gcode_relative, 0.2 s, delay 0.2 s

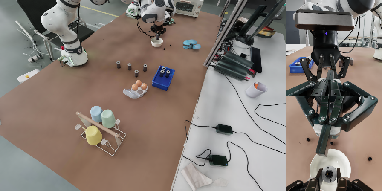R 472 39 123, -8 49 -87, 98 19 2, 31. L 462 75 188, -1 -100 -5, -100 1 0, 0. Camera 832 -1083 769, -21 54 -82, 89 45 6

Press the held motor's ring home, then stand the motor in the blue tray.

T1 G91 G1 X0.0 Y0.0 Z0.0 A0.0 B0.0 C0.0 S0.0
T2 G91 G1 X0.1 Y-0.3 Z-0.6 A0.0 B0.0 C0.0 S0.4
